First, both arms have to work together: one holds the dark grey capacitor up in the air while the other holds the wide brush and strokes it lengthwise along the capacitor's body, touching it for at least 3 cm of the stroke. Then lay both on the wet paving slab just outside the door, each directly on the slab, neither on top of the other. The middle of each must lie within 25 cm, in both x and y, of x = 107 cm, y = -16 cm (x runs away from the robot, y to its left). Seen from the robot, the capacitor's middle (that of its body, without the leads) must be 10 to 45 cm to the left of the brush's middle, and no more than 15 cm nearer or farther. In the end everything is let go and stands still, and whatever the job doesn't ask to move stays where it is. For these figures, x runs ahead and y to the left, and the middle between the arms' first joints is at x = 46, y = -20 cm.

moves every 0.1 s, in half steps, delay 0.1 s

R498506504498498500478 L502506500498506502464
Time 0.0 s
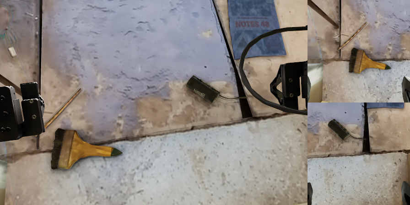C566 R561596300493589545599502512098 L443594288491586550599502514098

R495512507498496498478 L504514501498510502464
R490528515494490497490 L508530501493524505483
R485544522491484495500 L514544504491536507500
R480554528489480493500 L517550506493546509500
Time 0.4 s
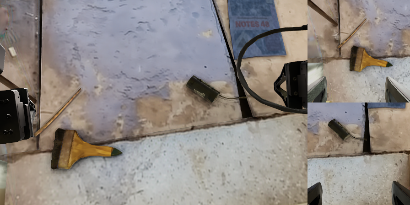C566 R560600302492590543599502514077 L443598288493588546600504507063

R478558527489478491500 L521552507493552511500
R481556526489476491500 L524552505493554511500
R481556526489476491500 L524550505493556511500
R480556528487476488500 L526550505493558511500
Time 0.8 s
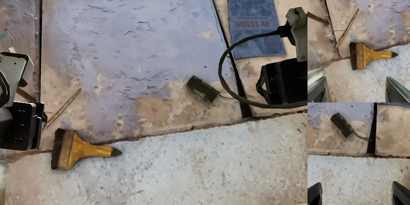C566 R556609307490592537597501525077 L445608288499591541598508484063

R480558528487474488500 L528552506493558511500
R482558528489474489500 L525556507493558511500
R482558528489476491500 L525560507491558509500
R481556526489474491500 L525560507489558509500
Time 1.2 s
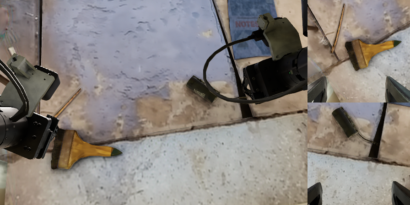C566 R552618312490595530593499536077 L447616289503593535590513458063

R479558525489474491500 L525560507489558509500
R479558525489474491500 L525560507489558509500
R481558526487474490500 L523560507491558509500
R480558528487474488500 L523562507491558509500
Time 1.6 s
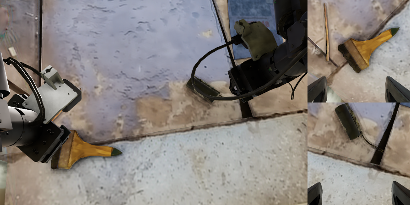C566 R549628317490597522588499547077 L450626289507596527575513435063

R480556530489474489500 L522562505489556511500
R480550534493474491500 L522562505489556511500
R481546536495474491500 L518562502488556513500
R481542540495474491500 L516562502488556513500
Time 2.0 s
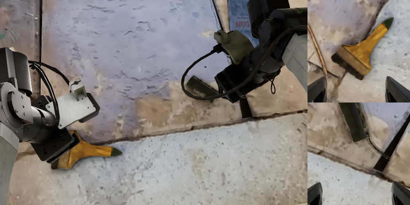C566 R546639320492599512582500557077 L454635290509598519554511417063

R479540542495474491500 L514562502488556513500
R478538544497474492500 L514562502488554513500
R478540544497474492500 L514562500486554512500
R478540544497474492500 L514562500486554512500
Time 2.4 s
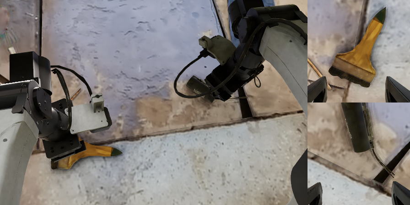C566 R542648325494600505575501566077 L456645291507599510529508405063

R480536542497476494500 L512556500489550511500
R483526534499480494500 L508544497491540509500
R486518530501482494500 L506536497493534507500
R486512526501484496500 L506532499493530507500
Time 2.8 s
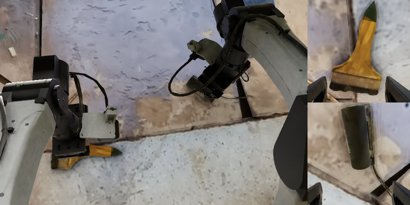C566 R540655329497600501569502572077 L458652291504600504509504400063

R489512525501484496500 L506532497493526507500
R491512521501486496500 L506530497493522505500
R491510519501488496500 L504526497495518505500
R492504517500490498500 L504520497496514503500
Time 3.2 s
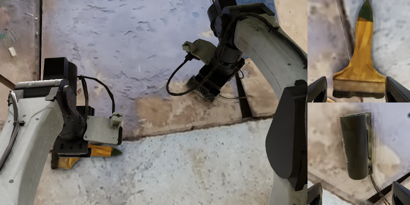C566 R539658331498600499565502576077 L458655292502600502498502400063

R492504517500490498500 L504520497496514503500
R492506517500490498500 L504522497496516503500
R492508515501490496500 L504522497496516503500
R493504511500492498500 L504518497496512501500
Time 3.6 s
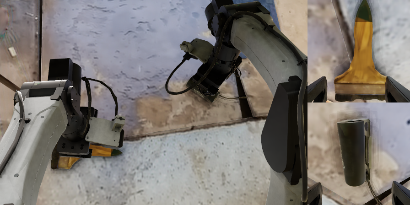C566 R538659333498600499564502577077 L459657292500600500492500400063

R495500509500494498500 L504514497496508501500
R495496509 L502512496496506499500
R495496509 L502510496
R495496507 L502508498
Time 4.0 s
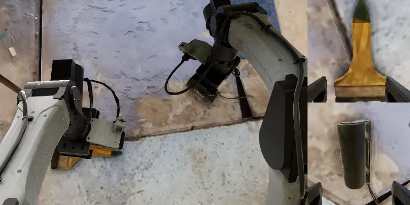C566 R538660333499600499563502578077 L459658292500600499490499400063

R495496507 L502508498
R497498506 L502506498
R499498504 L502504498
L502502498
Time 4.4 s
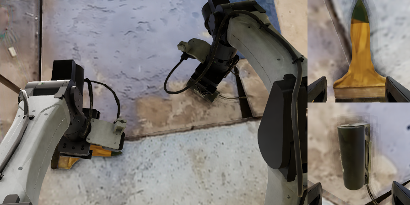C566 R537659334499600499562501579076 L459658291500600499489499401063

hold
hold
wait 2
R498518500 L511516493
R498536498 L522532489
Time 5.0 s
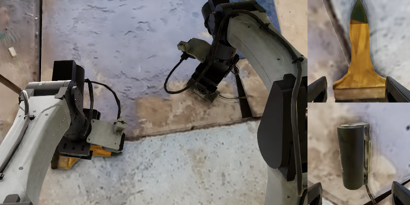C566 R537659334499600499561501579076 L459659291500600499488499401063

R499550494 L520544486
R500558482 L511542491
R501556478492500499500 L503538494498494500500
R501546480494500499500 L501530496498494500500
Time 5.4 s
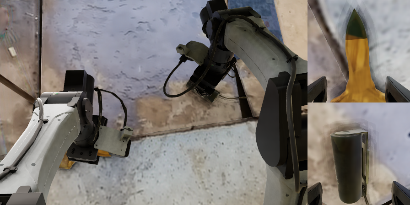C566 R537666335499600500561500579076 L462667290500600499486499401063

R502538484 L501524496
R502534484 L500520498
R502532482 L500518498
R502532482 L500518498
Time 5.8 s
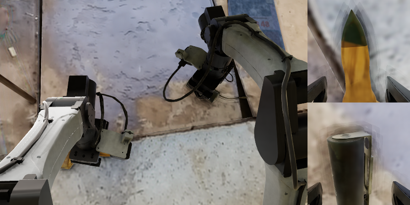C566 R537669335499600501561500579076 L462671290500600499486499401063

R500532482 L500516498
R500532482 L500516498
R500528482 L500512500
R502522482 L500506498
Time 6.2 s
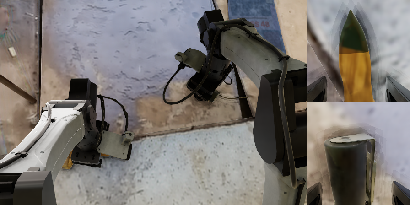C566 R537672335499600501561500579076 L462673290500600499486499401063

R502516484 L500504498
R502516484 L500504498
R502516484 L500504498
R502516484 L500504498
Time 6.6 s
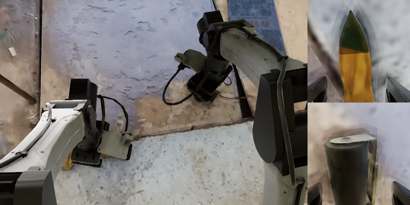C566 R537672334499600500561501579076 L462673290500600499486499401062

R502510488 L500504498
R501504494 L500504498
L500504498
L500504498
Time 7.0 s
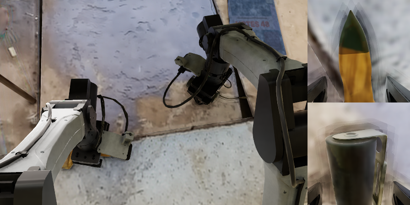C566 R537674333499600498561502579076 L462673290500600499486499401062

L500504498
L500504498
L500504498
R500500500500500500460 L500504498500494500460
R500500500500500500460 L500504498500494500460
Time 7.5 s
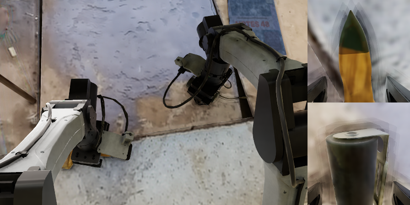C566 R537674333500600498561502579054 L462673291500600500487500401041

R500500500500500500460 L501504492498496500460
R500500500500500500460 L501504494498496500467
R500500500500500500460 L501504494498496500467
R500500500500500500460 L501504494498496500467
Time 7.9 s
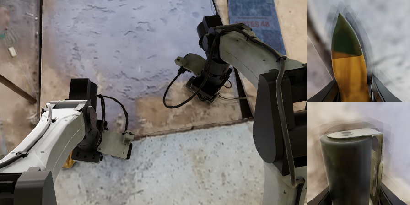C566 R537674333500600499561501579044 L462673290500600500487500401033

R500488500 L501490494
R500478500 L501474494
R498456498502500502490 L506452499498488500490
R499434494505500505490 L509432509500480500490
R498420486515500512490 L518428535508466503490
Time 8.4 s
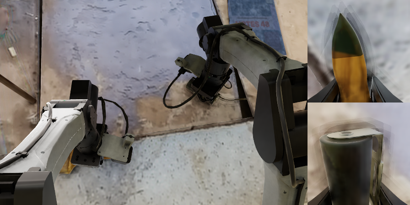C566 R538673331501600495561504579044 L463671285500600490490491401033

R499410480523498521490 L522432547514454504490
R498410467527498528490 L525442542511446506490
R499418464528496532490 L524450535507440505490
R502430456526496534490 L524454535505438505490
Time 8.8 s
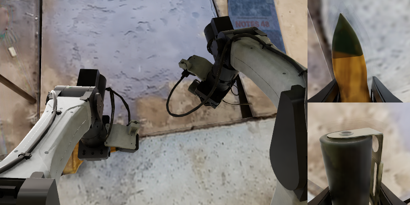C566 R538664324492600505561501579044 L467665289500600491511491401033

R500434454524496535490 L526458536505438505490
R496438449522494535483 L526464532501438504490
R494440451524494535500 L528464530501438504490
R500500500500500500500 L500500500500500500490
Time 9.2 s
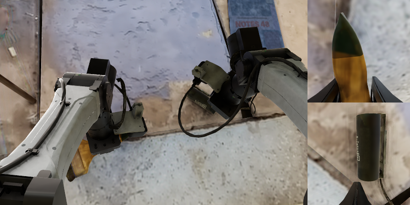C566 R539657315477596515561502579000 L471661291499599488537490408033

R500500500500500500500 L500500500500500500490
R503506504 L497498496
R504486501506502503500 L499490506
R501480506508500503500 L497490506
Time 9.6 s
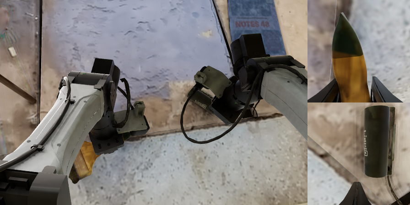C566 R539660314478597512561504580000 L471662291499599488536489407033

R499478508508500503500 L497490506
R499478506508500503500 L497490506
R498480518504500497540 L497490508
R494486528499500490540 L497490508
R494492546492500481540 L499490510
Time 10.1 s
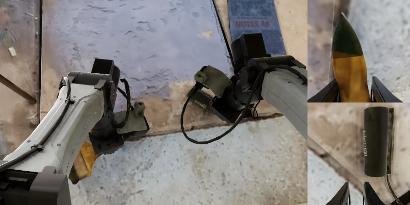C566 R539658314479597512561503580039 L471662290499599487536488408033

R492504561489500472537 L501492510
R494516562486502468527 L501494508
R496520562486502468508 L499496504
R502530547493504477500
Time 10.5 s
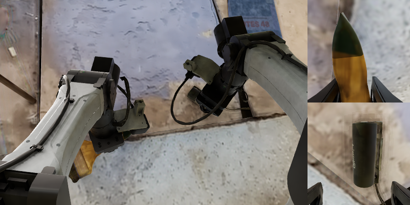C566 R537659323492600503560502580075 L471661291499599488537489408033

R506538533500504484500
R506538517499502490500
R502536512499502492500
R501532504497500494500
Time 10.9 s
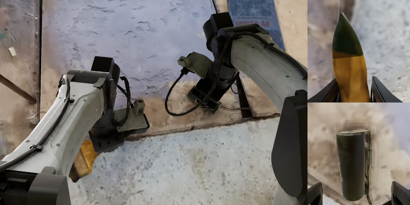C566 R537663327497600504561499579075 L471661291499599488537489408033

R502532500495500495500
R502532496495500495500
R503538494495500495500
R503540494495500495500
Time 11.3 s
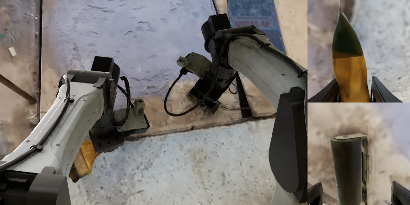C566 R537665328497600505561498579075 L471661291499599488537489408033

R503540492492500497500
R503536492492500497500
R503530492492500497500
R503524494495500495500
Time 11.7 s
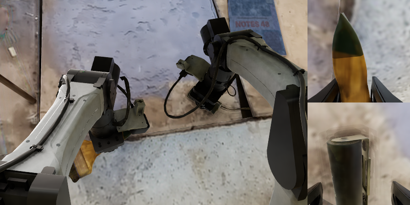C566 R537668327497600504561498579075 L471661291499599488537489408033

R503522494495500495500
R503522494495500495500
R503522492494500497500
R503518494
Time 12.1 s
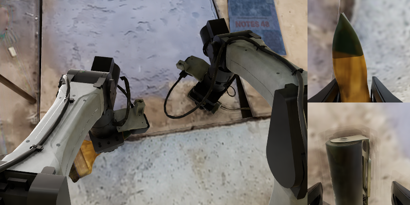C566 R537670327498600503561499579075 L471661291499599488537489408033

R501510496
hold
hold
hold
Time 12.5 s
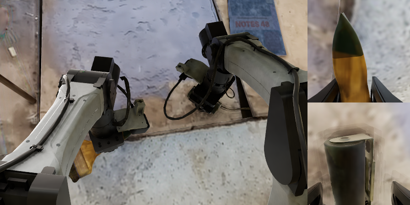C566 R537671327498600502561499579075 L471661291499599488537489408033

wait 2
R500506498498500500500
R501512496496498498500
R501516494494498497500
R501516494494498497500
R501510496
hold
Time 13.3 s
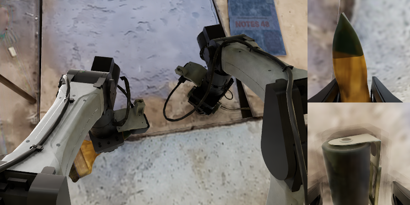C566 R537674326500600499561501579075 L471661291499599488537489408033

hold
hold
hold
R500498500500500500460
R500498500500500500460
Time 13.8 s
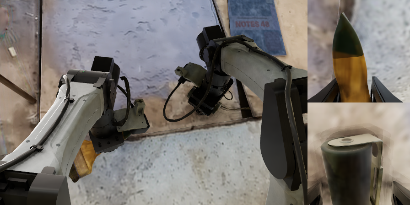C566 R537674325500600499561501580054 L471661291499599488537489408033

R500498500500500500460
R500498500500500500460
R500498500500500500460
R500498502500500500460
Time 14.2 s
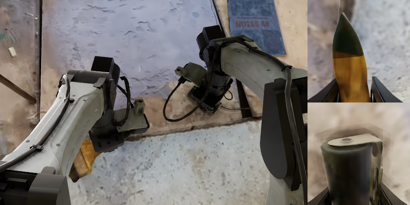C566 R537674326500600499561501579044 L471661291499599488537489408033

R500484500 L504496502500494500490
R498468502 L508494503500488500490
R499440492507498509490 L515488508498474502490
R500416488516498516490 L523486509496464501490
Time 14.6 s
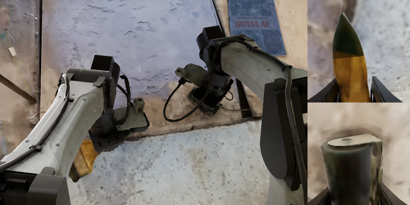C566 R537673324501600496561503579044 L471659292499599488541489410033

R499418494518498514490 L521494509496470501490
R497416477525498525490 L529500506494466501490
R504428456526498534490 L534502502490460501490
R503442458518498531490 L532506502490466499490
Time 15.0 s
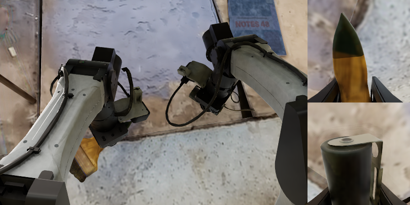C566 R538664318493600504560501580044 L474655294499599489557491418033

R499434462524496535490 L534508504490460499490
R493434457529494540490 L536506503486456498490
R495444457522496533490 L534510502488464498490
R493436459526494536490 L536508505488462498490
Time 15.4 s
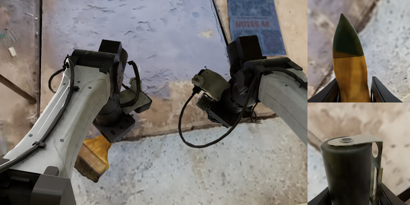C566 R539657310479597514560501580044 L477652296501599487572490431033

R492436455529494540490 L538506503488456498490
R495446457522494535490 L534510504488464498490
R491438461527492538490 L536508503488460498490
R488436452529490542490 L538508503486456500490
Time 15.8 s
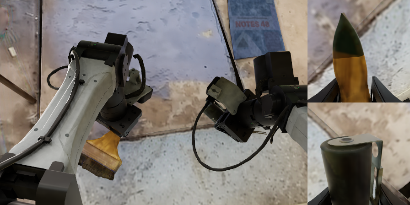C566 R540650303465590524560502580044 L480650297503599486583490446033

R489446458526492536490 L534510502488466498490
R485436458529490538490 L536508505488462498490
R487438446529490542490 L538506503486458498490
R488446454526490536490 L534510502488464498490
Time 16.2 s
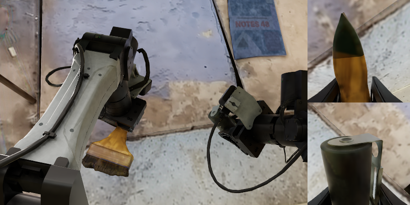C566 R542644294451581533560503580044 L483647299505599485592489463033

R486438456530488536490 L538510503488460498490
R487436448531488540490 L540506503486454500490
R488442452532490536490 L546504506486448500490
R484444470534488531490 L547502508484444500490
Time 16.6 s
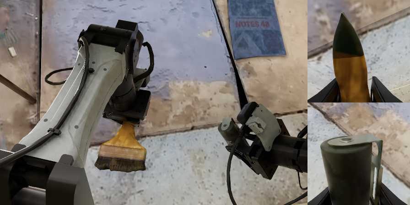C566 R543637286440569540559505580044 L487645300508599485598489483033

R482458486525488521490 L548502506484442500490
R485470494518490516490 L547504508484442500490
R486476498515494512490 L547504508484442500490
R490480499513496510490 L547504508484442498490
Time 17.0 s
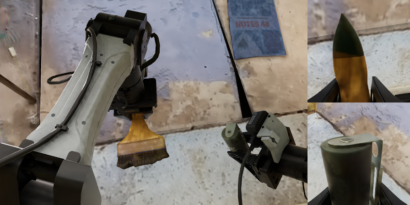C566 R541634284434562542556502583044 L492641303512598485599490511033

R490482499509498509490 L547504508484440498490
R492484499509498509490 L548504506482440500490
R494486499507498507490 L550504506482442500490
R496492499505498505490 L550504506482442500490
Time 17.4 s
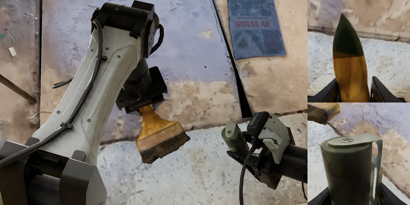C566 R541633284432559544555501583044 L497637305516598486591491539033

R496494499 L550504506482442500490
L549504508482440500490
L552506503484446500490
L553506495484454500490
